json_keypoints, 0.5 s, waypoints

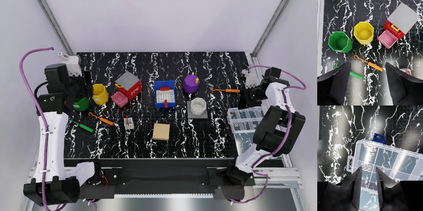R 317 -389 100, 36 27 -89, 30 -94 -17, 19. L 299 326 289, 81 0 -58, 0 -100 0, 61. Camera -176 11 952, 51 1 -86, 0 -100 -1
{"right": {"points": [274.4, -421.6, 206.6, 311.5, -370.3, 102.8, 323.2, -407.2, 96.2]}, "left": {"points": [201.4, 326.4, 358.6, 299.2, 285.8, 289.0, 299.0, 366.8, 288.6]}}

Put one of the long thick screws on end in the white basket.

{"right": {"points": [294.6, -502.2, 188.0, 318.9, -478.4, 71.3, 319.4, -516.6, 69.9]}, "left": {"points": [201.5, 326.4, 358.5, 299.1, 285.3, 288.8, 299.0, 367.1, 288.5]}}
